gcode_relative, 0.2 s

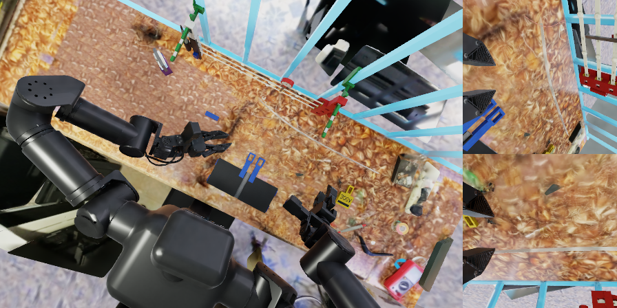R 346 -360 148, 61 -16 -77, 78 -3 63, 41. L 317 64 115, 52 -64 -56, -60 -74 29, 32. Camera 295 32 996, -1 -1 -100, 52 -86 0

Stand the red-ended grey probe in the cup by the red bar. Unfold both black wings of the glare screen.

T1 G91 G1 X-4.3 Y-9.5 Z-2.9 A-2.1 B1.0 C1.4 S40.6
T2 G91 G1 X-2.9 Y-7.1 Z-2.4 A1.2 B2.1 C0.9 S32.5
